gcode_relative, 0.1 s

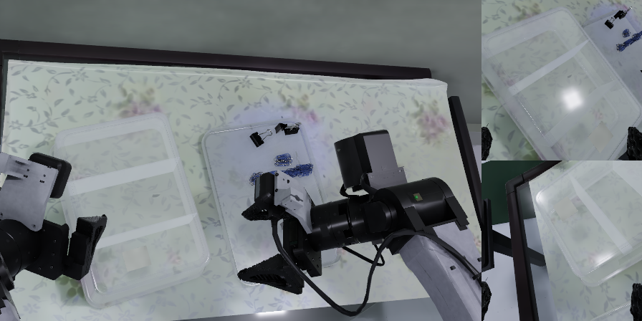R 255 -25 191, -5 74 -67, 90 -26 -35, 94. L 304 209 187, 50 -55 -67, -42 -83 36, 94. Camera 144 205 872, 30 -30 -90, -9 -95 29

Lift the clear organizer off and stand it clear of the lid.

M2
